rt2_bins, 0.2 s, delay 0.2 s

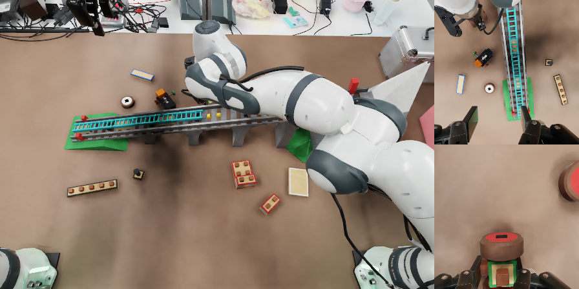R 591 -2 25, 0 -2 -100, 36 -93 2, 43. L 513 241 440, 0 0 -100, -99 15 0, 58. Camera -1 -5 847, 45 -3 -89, 0 -100 3

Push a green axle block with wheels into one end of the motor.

0 128 128 128 128 128 128 247 128 128 128 128 128 128 89
